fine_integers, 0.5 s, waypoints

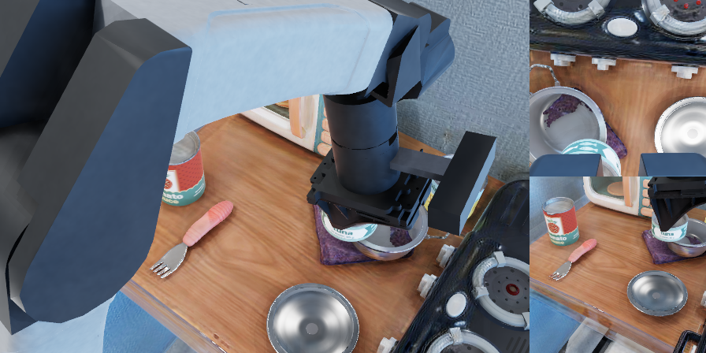R 362 -33 91, 8 -21 -97, -99 -12 -6, 3. Camera 42 -183 569, 51 40 -76, 61 -79 0
36196,-3326,9077,22487,-20130,3102,274

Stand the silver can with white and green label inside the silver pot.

38996,-5374,10402,22461,-20356,3428,0
